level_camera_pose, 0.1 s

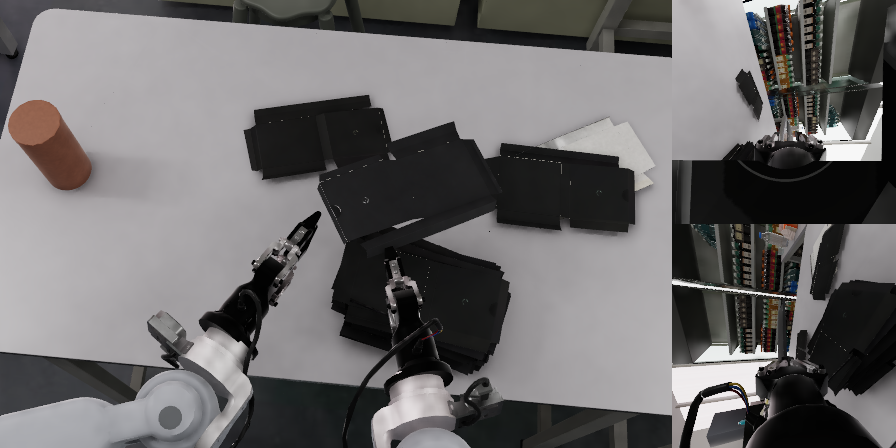R 67 943 337, -17 23 96, 9 97 -22, 1. L -30 942 367, 56 15 82, 15 -99 8, 35. Camera 1117, 0 93 36, 100 0 0
R517736334483523596509597478001 L493735342556515582515401508035

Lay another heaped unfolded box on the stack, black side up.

R517736334483523596509597478000 L495736346555515582516402507036
